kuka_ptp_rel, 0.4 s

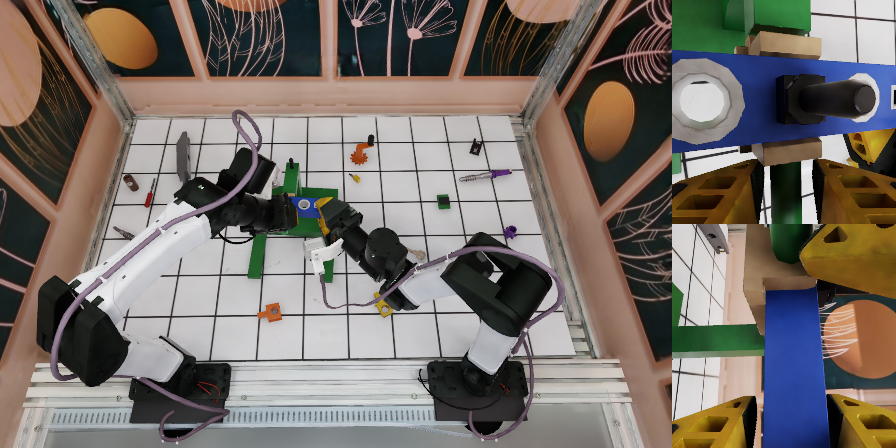R joints 49 100 31 70 7 -89, 314 15 185, 75 66 1, 0 -2 100, 36. L joints -34 81 70 -48 8 -36, 279 91 195, 35 -39 -85, -6 -92 40, 25. Camera -167 -5 967, 49 -1 -87, -1 -100 1

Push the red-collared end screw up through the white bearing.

R: GRIP(37.5)
L: PTP_REL {A1 0.48, A2 -3.97, A3 2.30, A4 -5.76, A5 -0.10, A6 0.33}
